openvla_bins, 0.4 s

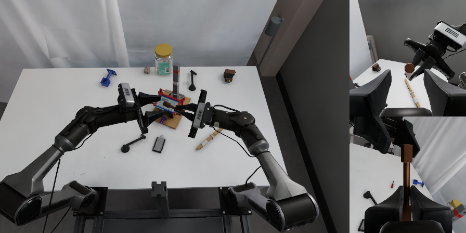R 13 -24 732, -90 -22 37, 27 -96 9, 9. L -50 -35 688, 93 -21 30, 33 82 -47, 52. Camera 951, 1 -50 -87

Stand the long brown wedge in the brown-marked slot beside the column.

121 130 125 128 128 128 0 128 128 128 128 128 128 133
